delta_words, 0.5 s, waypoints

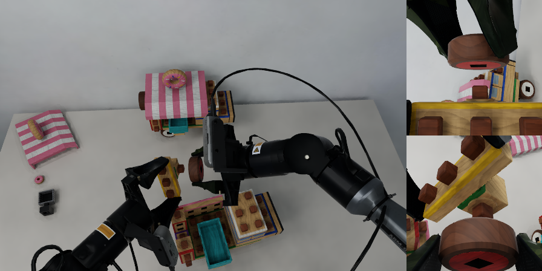R -7 536 266, -74 64 20, -3 -34 94, 51. L -67 543 240, 60 18 78, 18 92 -35, 95. Camera 800, 0 84 54, 100 0 0

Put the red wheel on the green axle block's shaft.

R left 6 down 3 away 2 tipaway 1 close 41 L right 0 tipaway 0 close 40
